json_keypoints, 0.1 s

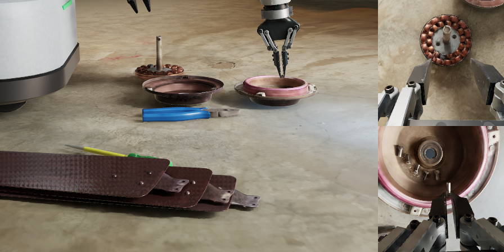R 531 -145 80, 14 2 -99, 96 -24 13, 7. L 217 157 196, 30 -30 -90, -70 -71 0, 45. Camera 228 -1454 363, 7 95 -29, 100 -7 0
{"right": {"points": [514.6, -147.8, 198.7, 517.9, -141.5, 78.2, 543.8, -148.1, 81.5]}, "left": {"points": [180.4, 193.4, 304.7, 193.7, 134.0, 196.2, 239.8, 180.5, 196.2]}}

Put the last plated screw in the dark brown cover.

{"right": {"points": [523.0, -137.8, 190.8, 530.2, -132.6, 70.7, 549.4, -137.7, 73.3]}, "left": {"points": [180.4, 193.0, 304.9, 193.5, 133.5, 196.3, 240.0, 180.5, 196.3]}}
